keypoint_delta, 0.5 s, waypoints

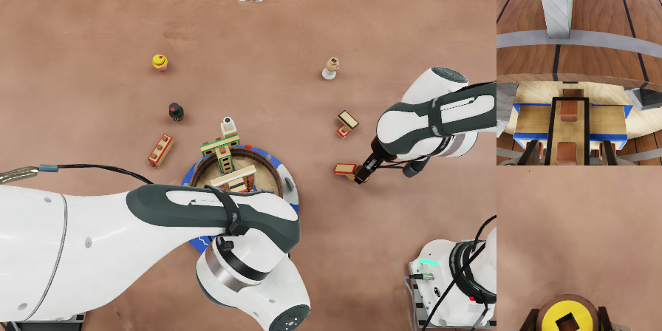R 331 810 248, -18 93 -31, -67 -34 -66, 52. L -29 711 161, -26 68 68, -93 0 -36, 55. Camera 849, 0 95 32, 100 0 0

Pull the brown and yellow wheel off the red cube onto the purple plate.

R501500500472487474526514526 L503500492497502496506502499
